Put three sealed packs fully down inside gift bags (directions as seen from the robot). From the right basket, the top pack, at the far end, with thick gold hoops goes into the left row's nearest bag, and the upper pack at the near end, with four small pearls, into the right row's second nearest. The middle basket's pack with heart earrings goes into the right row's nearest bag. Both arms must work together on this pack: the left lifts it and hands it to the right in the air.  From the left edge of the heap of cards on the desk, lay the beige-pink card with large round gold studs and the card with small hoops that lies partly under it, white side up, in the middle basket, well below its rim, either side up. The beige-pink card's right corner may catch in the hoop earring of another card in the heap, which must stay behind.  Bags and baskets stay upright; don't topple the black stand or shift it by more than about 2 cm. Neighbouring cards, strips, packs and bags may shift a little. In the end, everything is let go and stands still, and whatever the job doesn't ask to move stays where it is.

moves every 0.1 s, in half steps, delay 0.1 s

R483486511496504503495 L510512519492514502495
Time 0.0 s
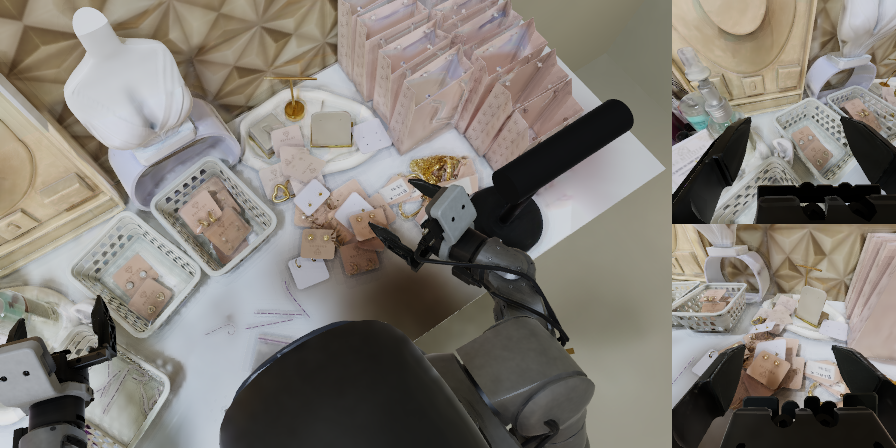C570 R519667323428527564567503574082e558653246 L423648279472529592596498529082e454653206

R465472524494508508495 L521526541485526503495
R452460531491510509494 L528534553479536505494
R452460531490510510494 L529538552477536506494
R451464528488510510494 L528538545474536507494
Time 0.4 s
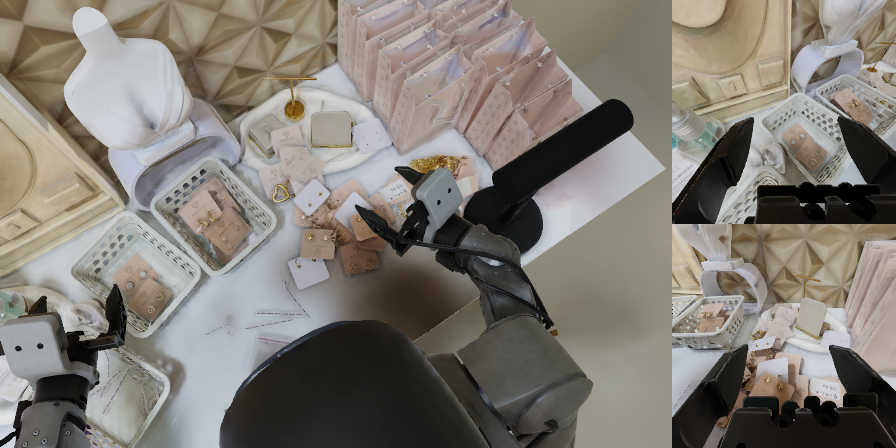C570 R513662327430526566570507571076e555655251 L426652286486536592599502514075e449650209

R450464530488510510494 L528534542474534507494
R451466528488510510494 L524532535474534507494
R451466528488508510494 L521532529473532508494
R451468528486508509494 L516530522472532510494
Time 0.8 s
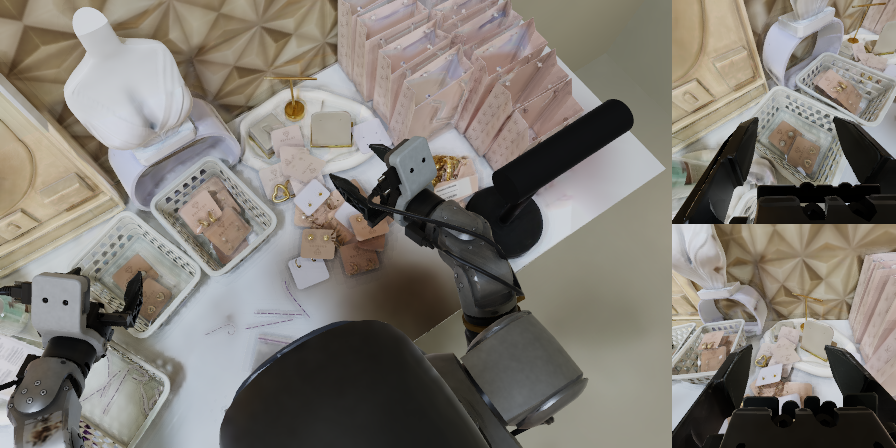C570 R505655333432525569573515566068e547658262 L431657293504550586599506492067e442645215

R451466528486508509494 L514526516472532510494
R453468529486510509494 L509522509469530511494
R451468528488510510494 L505520503468528510494
R467484519491506504494e463490532 L501514498478516507495e485472524
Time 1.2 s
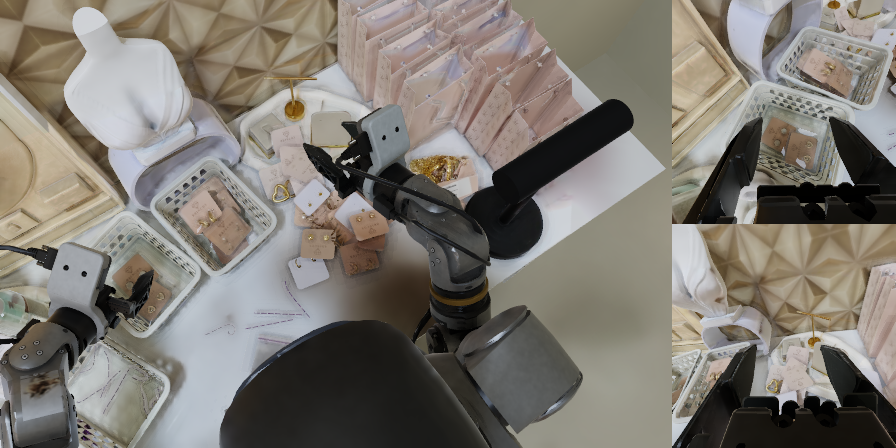C570 R496648339435525572576524561060e537658272 L434661296517564574595508471059e437638221

R486498509494504499494e493494517 L496510495489506503500e494488508
R496502500498500499494e511498508 L494500499e499498502
R473484508497500505494 L492498498490508506500
R473482508497500505494e480492521 L491494500492508507500e492482511
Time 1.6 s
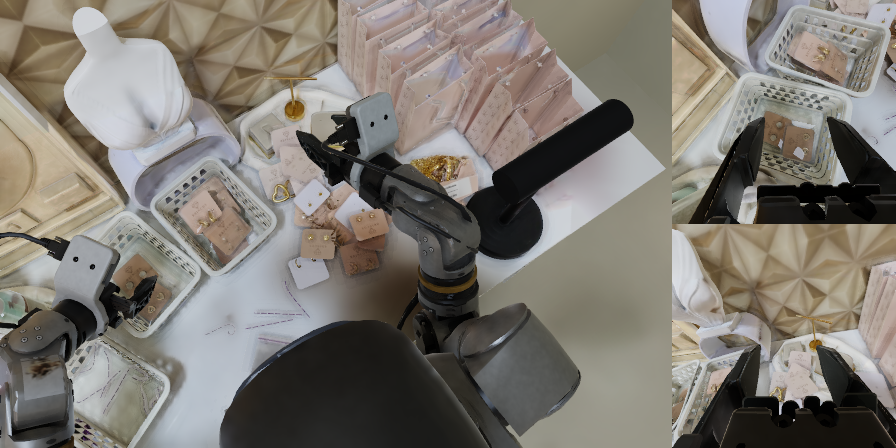C570 R494647341438527574578527556052e534657276 L435663295521571567593507464056e435635223

R477486506498498504494e489492517 L491494500494504506500e494486508
R492498498e507498508 L492494502e499496502
R476482512498500504500 L493494501492508507500
R474480511e480490521 L491492500492508507500e493482512
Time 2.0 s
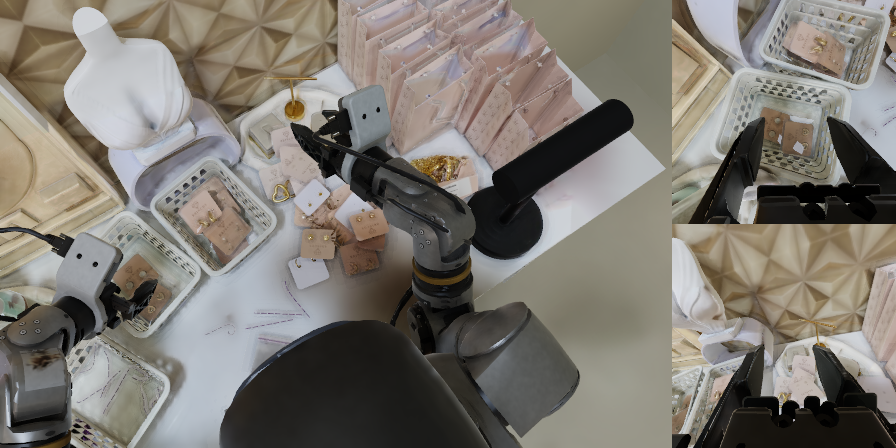C570 R492646342438527574578528555045e532656278 L435664294522575562591506460056e434633225

R464474517494502506500 L488500493484512509500
R463476519494504506500 L490504490482512509500
R461472518494504508500 L489502492481512510500
R476486510 L488510485478514511500
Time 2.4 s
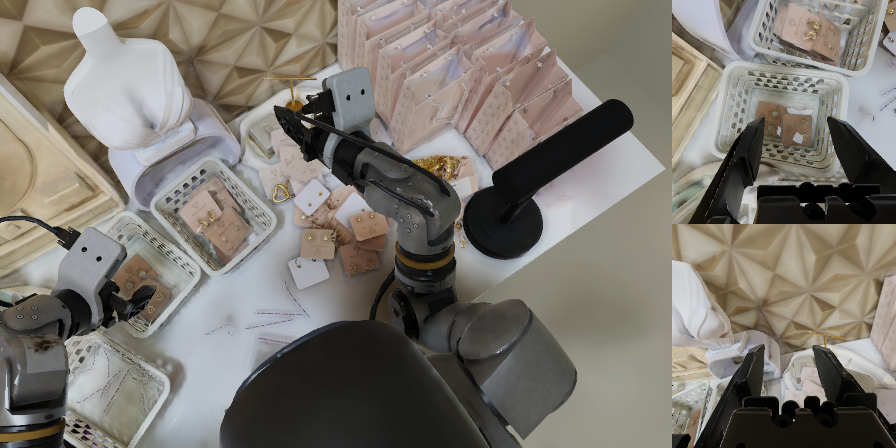C570 R486641346439526575578533553045e526654282 L434665292524582552588505452056e433630228

R489494503 L484514483477514513500
R493494501 L485510485481512510500
R492492498 L485508490485508510500
R492492498 L488506493491506509500
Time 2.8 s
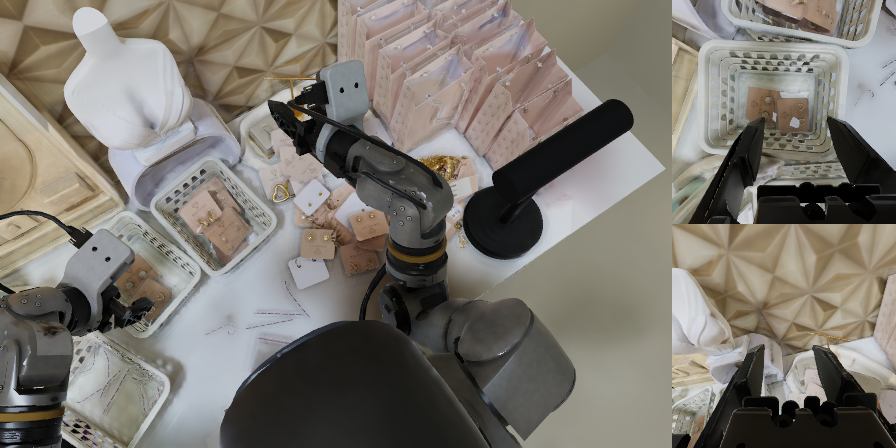C570 R486641346440528575579535550045e524653283 L433668289524589538583501444056e432627230

R489490499 L488504496493506510500
R492492498 L489502499494508508500
R494496499e511500506 L488500501494508508500
Re513502505 L489500499494506508500
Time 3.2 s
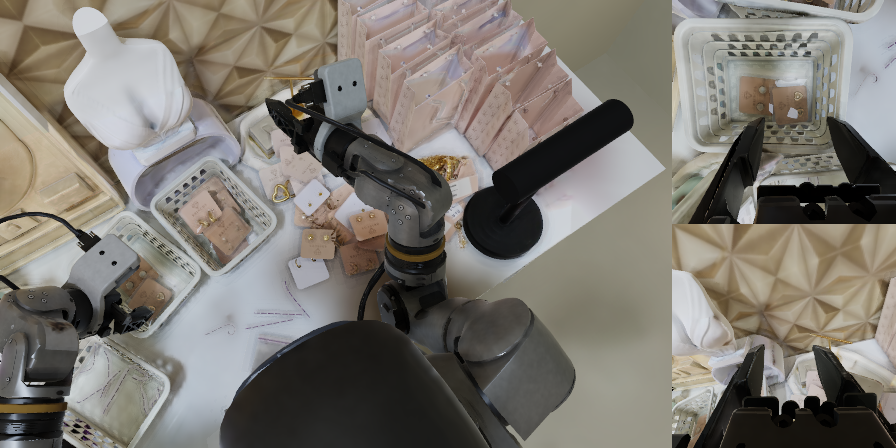C570 R485640347440527575579535550045e524652283 L433671287522593530580500440056e432627231

R495498497 L492496502497504505500
L492492507
L492488511
L492486511504498505500
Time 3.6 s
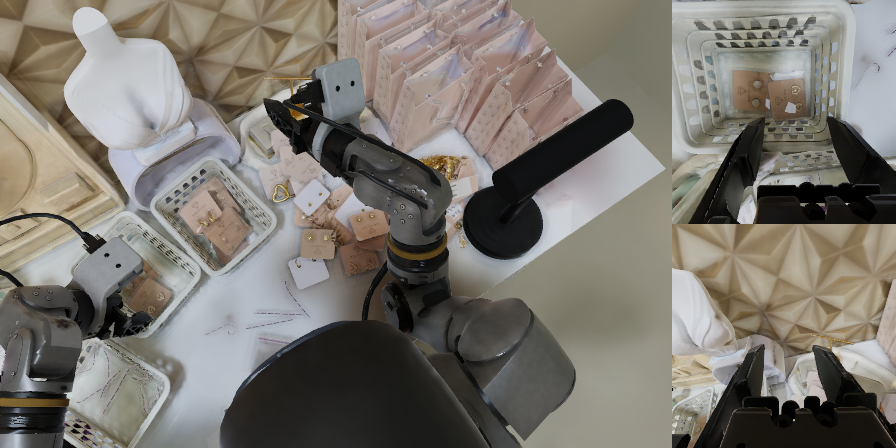C570 R484640346439527575579535551045e525652284 L432673286522594525579498438056e432626232

L493484512504498505500
L493484512505498503500
L495488509
L497492505
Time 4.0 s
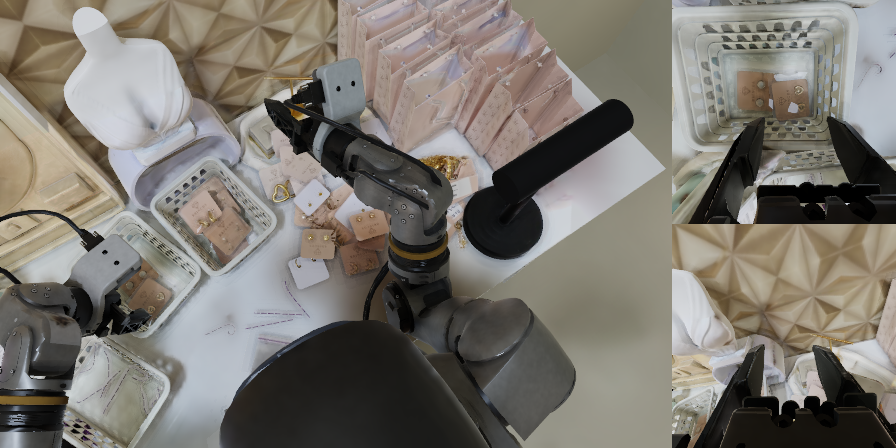C570 R485640346439527575579535551045e525653284 L432672286521594526579500439056e432626233

L497494505
L498496504
hold
hold
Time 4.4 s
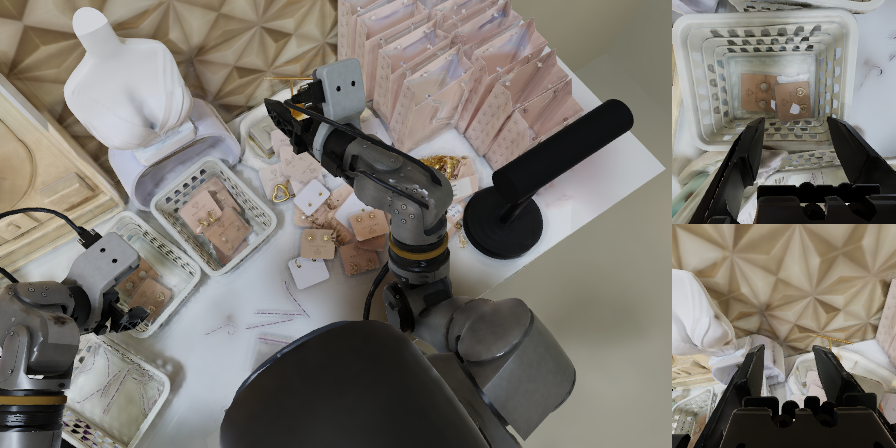C570 R485640346439527575579535551045e525653284 L431671287520594528579501439056e432626233

hold
L502506501
L503512504
L503516504
L503520504499498502500
L502522501497496501500
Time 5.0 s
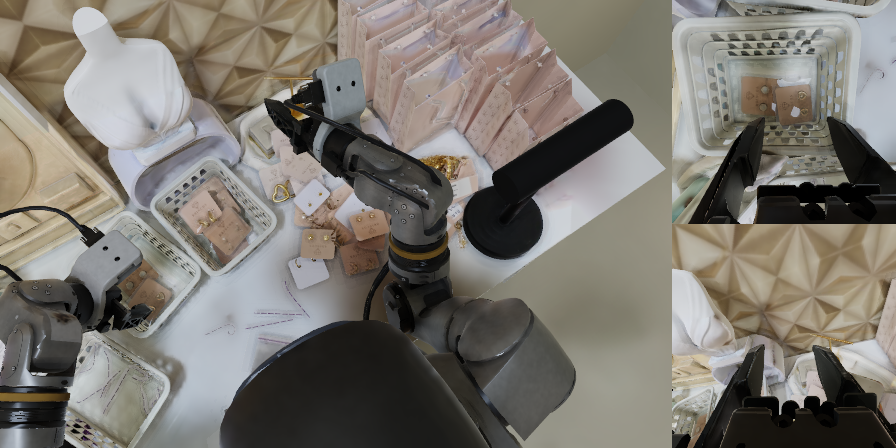C570 R485640347439527575579535551045e525653284 L432672288521594528579501439056e433627233

L503520499
L501520498
L503520499
L504522500498496499500
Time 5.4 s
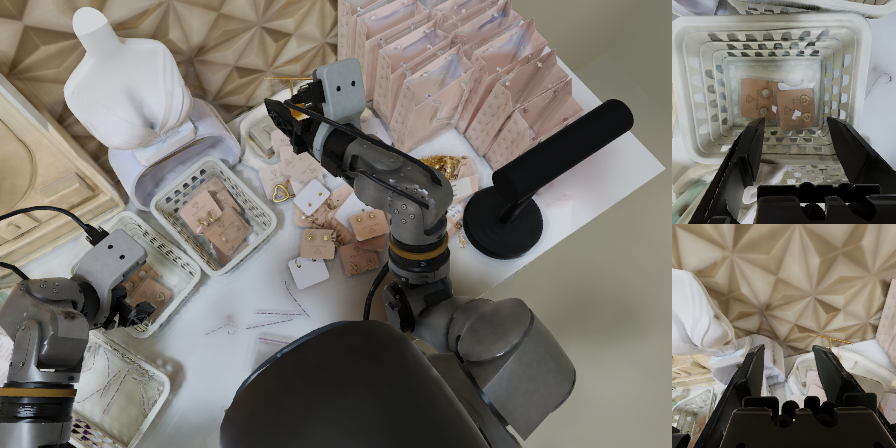C570 R485640347439527575579535551045e525653284 L432674289520594529580501440056e433628234

L504524502
L505522503
L503518504
L502520501
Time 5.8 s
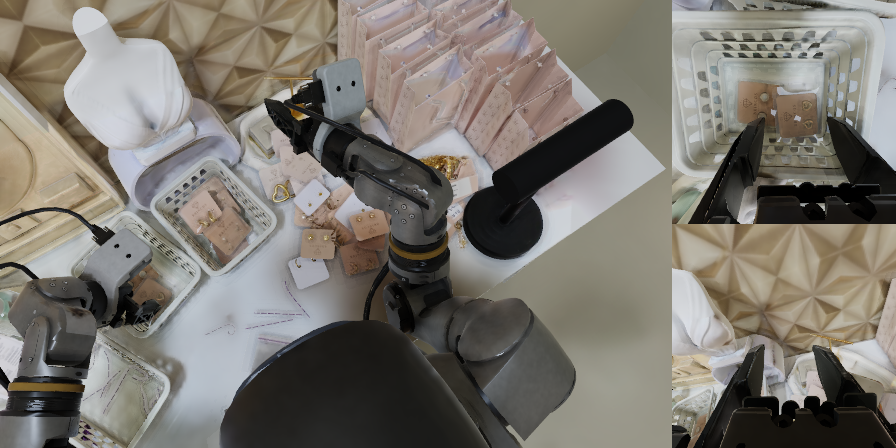C570 R485640347439527575579535551045e525653284 L433677290520594529581501441056e434630236

L504522500
L504524500
L504520497
L504520497
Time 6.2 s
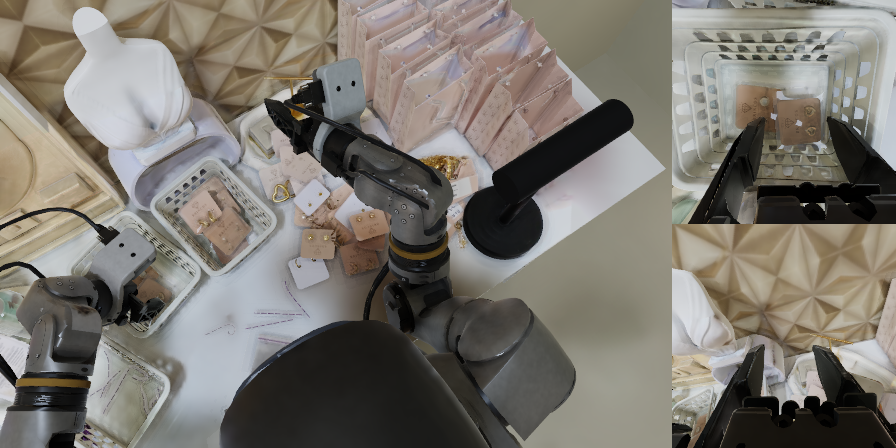C570 R485640347439527575579535551045e525653284 L433679291520594529581501442056e435631236

L505520498
L505522498
L504522500
L503522499
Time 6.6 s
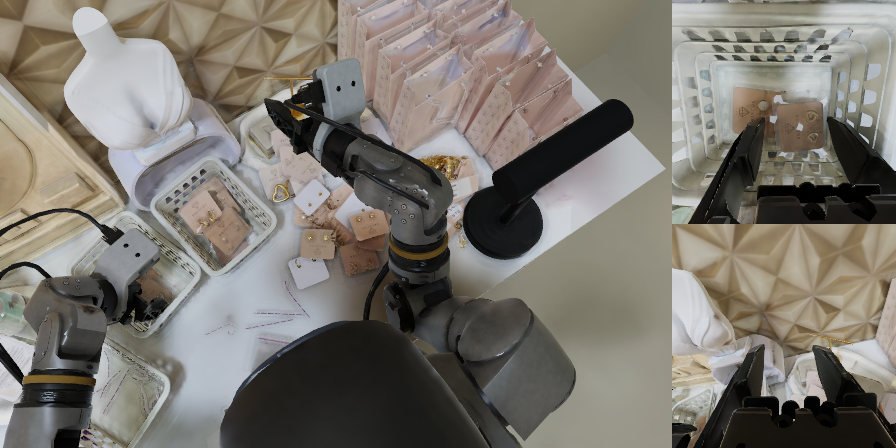C570 R485640347439527575579535551045e525653284 L434682292520594529581501442056e435632237

L506522501
L506522501
L506518501
L504512497
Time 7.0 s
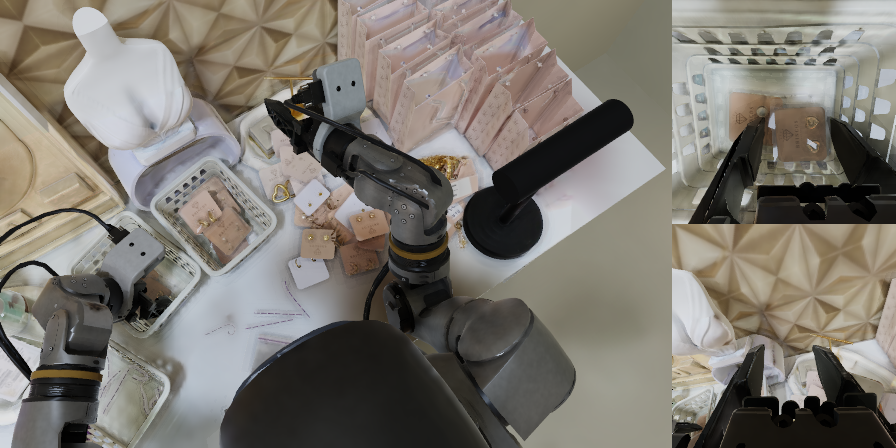C570 R485640347439527575579535551045e525653284 L434684293520594529581501442056e436634238

L501508494
L503508495
L503508495
L503508495
L503506495
L503506495
L500500500500500500500
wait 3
L500500500500500500495
L500500500500500500495
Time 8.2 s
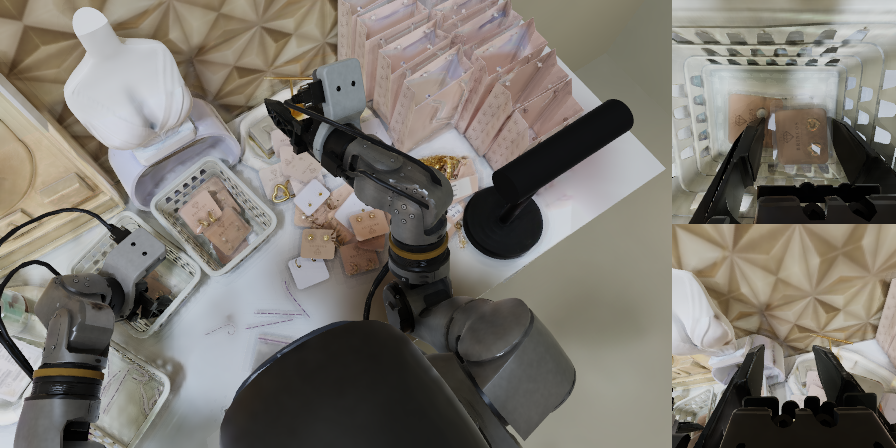C570 R485640347439527575579535551045e525653284 L434685293519594529581502442055e436634239

L501500498500500500494
L501500498498500499494
L501500498500500500494
L501502498500500500494
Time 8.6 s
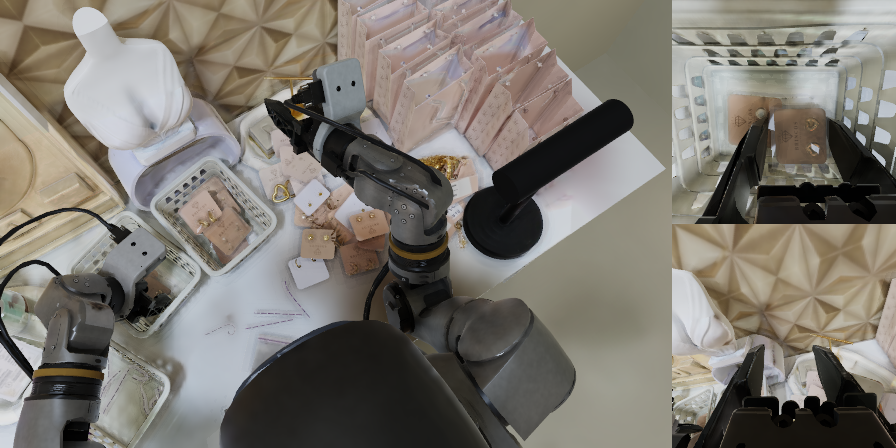C570 R485640347439527575579535551045e525653284 L434684293519594529581502441049e436634239

L500500500500500500494
L500502500500500500494
L500502500500500500494
L500502500500500500495
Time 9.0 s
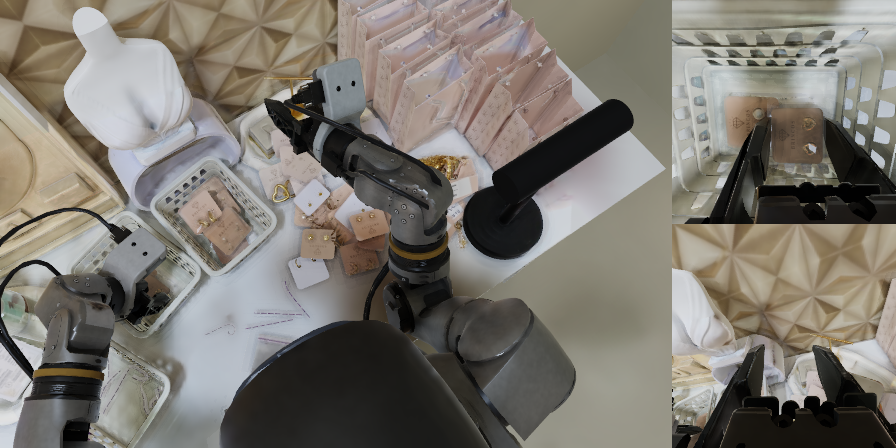C570 R485640347439527575579535551045e525653284 L435684293519594529581502441044e436634239

L500500500500500500495
L500490500500500500507
L497478501
L496458503
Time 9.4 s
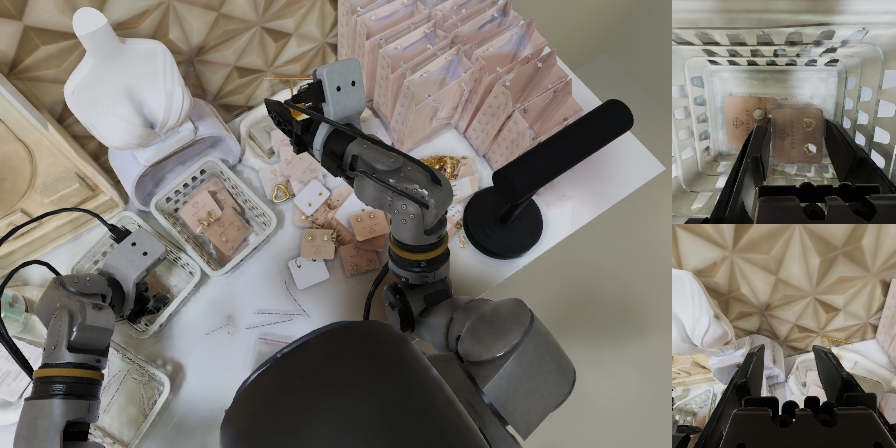C570 R485640347439527575579535551045e525653284 L434684293519594529581502442044e436633239

L497440510
L499430511
L500428509
L500450504
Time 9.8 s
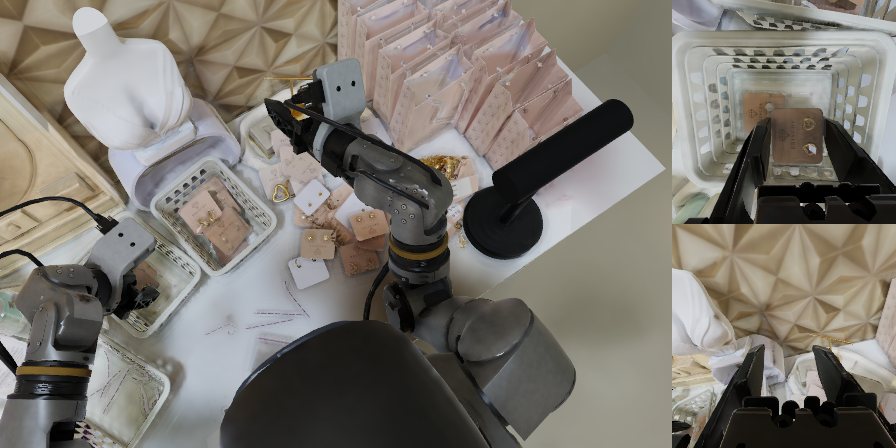C570 R485640347439527575579535551045e525653284 L433675294518594529581503442044e435629239

L503474504
L504490502
L503492504
L502490505
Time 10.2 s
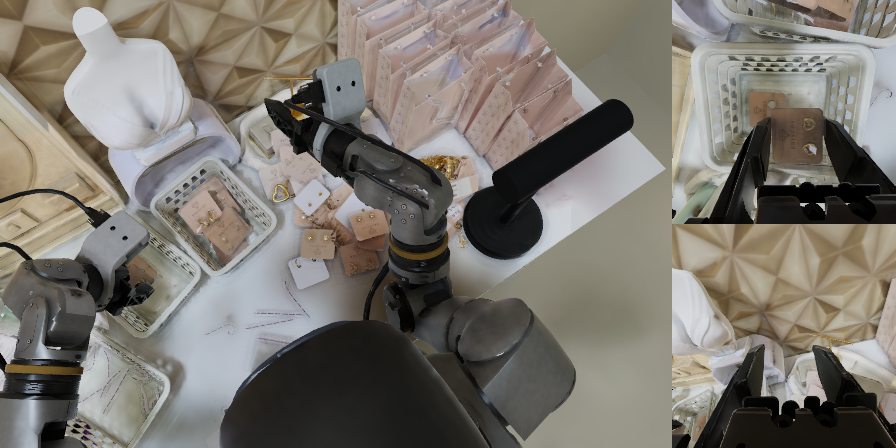C570 R485640347439527575579535551045e525653284 L433672294518594529581502442044e434627239

L500490504
L500492504
L501494503
L501496503
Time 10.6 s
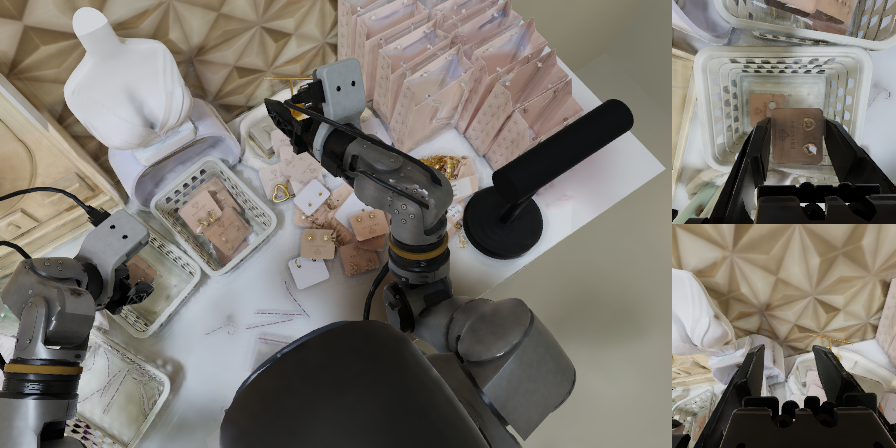C570 R485640347439527575579535551045e525653284 L433671294518594529581502442044e434627239

hold
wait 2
R501498503e500500500
R503494506502502501500e497498501
R508488515502506505500e492496502
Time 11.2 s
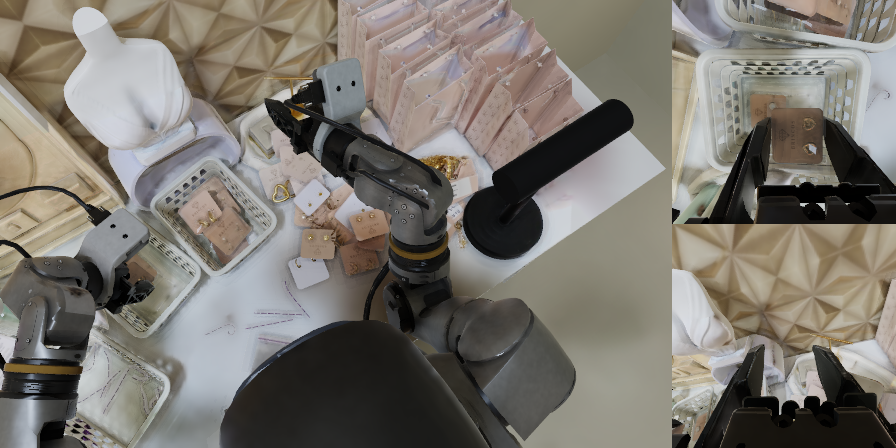C570 R485640347439527575579535551045e525652284 L433671294518594529581502441044e434627239

R514482525502510508500e486494504
R521476534502514513500e479490505
R527474539501516514500e476486507
R531474544501518516500e471484507
